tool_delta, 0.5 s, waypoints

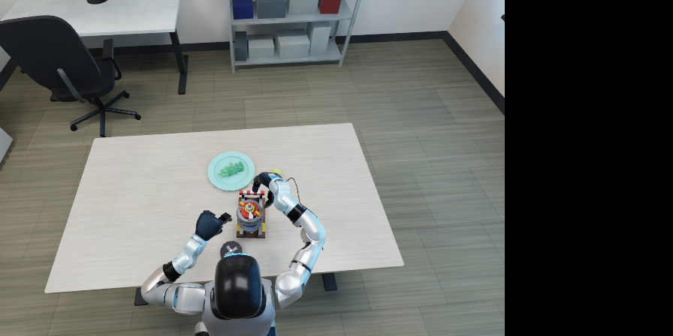R 19 959 513, -63 64 -44, -43 18 88, 75, tips -58 38 111, -58 125 119, -62 49 36. L -113 977 412, 37 80 47, 63 -59 51, 44, tips 4 54 125, 4 108 132, 42 42 54. Camera 1215, -1 83 56, 100 1 0

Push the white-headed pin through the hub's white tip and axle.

R494487502485521507513t500496499i499504499m500500500 L532433489516481486506t500500500i500500500m500500500
